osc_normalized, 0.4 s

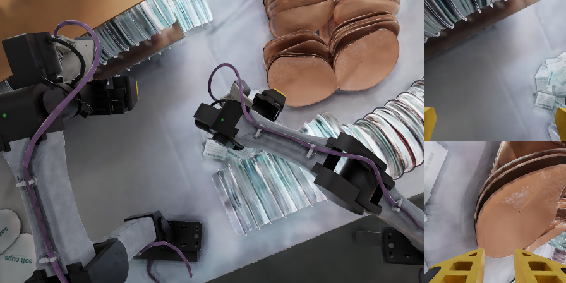R 327 28 69, 64 -46 -62, 49 -38 79, 19. L 275 352 309, 45 -1 -89, 0 -100 1, 93. Camera 39 21 932, 21 18 -96, 4 -98 -18

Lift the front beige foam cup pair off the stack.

[0.029, -0.027, -0.125, 0.015, -0.006, -0.003, 0.60, 0.000, 0.000, 0.000, 0.000, 0.000, 0.000, -1.00]
